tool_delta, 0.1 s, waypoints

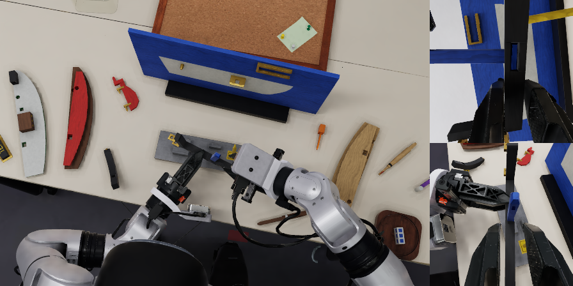R 30 776 174, -71 58 39, 42 -9 90, 20. L -30 840 204, 61 -6 79, -11 98 15, 16. Camera 940, 0 96 26, 100 0 0

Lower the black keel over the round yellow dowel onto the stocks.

R498501500499500501501 L502500499501500499484
